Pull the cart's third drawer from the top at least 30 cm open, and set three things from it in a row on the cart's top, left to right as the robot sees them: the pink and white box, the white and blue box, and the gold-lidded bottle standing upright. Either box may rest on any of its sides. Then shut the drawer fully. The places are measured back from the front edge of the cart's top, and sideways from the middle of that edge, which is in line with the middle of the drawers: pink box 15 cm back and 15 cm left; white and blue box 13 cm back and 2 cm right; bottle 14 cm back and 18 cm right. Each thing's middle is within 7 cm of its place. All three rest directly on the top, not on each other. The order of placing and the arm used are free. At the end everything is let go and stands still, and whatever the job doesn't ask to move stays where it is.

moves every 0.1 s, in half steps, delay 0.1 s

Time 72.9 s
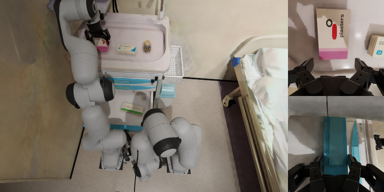C563 R476772319456491589500400490049e525664290 L438677427508599487600491497085e447655327

R496502602498494498490 L561464427528498503500
R498502604498494498490 L572470422532496503500
R498502602498494498490 L574476419536494503500
R496502600496494498490 L572482414536494505500
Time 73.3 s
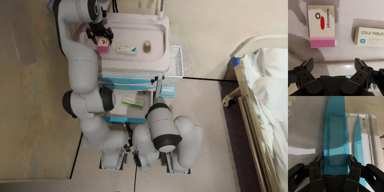C563 R477772333456491589501400490049e527663294 L446670422507600500600493494085e449649313

R497502596496494498490 L570486414536494505500
R497502594496494498490 L568488414538492504500
R497502592496494498490 L568490418538492504500
R497502592498494498490 L566490418538492504500
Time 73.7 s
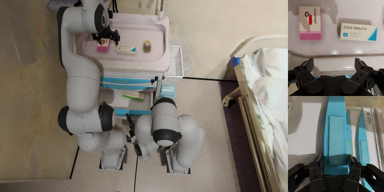C563 R477772348456491589500400490049e530661300 L457662413505598518600496493085e452646292

R497502592498494498490 L566492420538492504500
R497502592 L566492422538492504500
R497502594 L555496431534492503500
R497502594 L546502440530492501500
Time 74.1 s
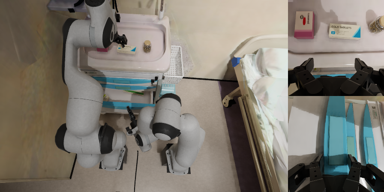C563 R478772363455491589500401490049e533661306 L468656404503594535600500493085e454648274

R497502592 L526512460520494500500
R497502592 L510522475512494499500
R497502592 L501526488506494499500
R498502586 L498526496504494498500
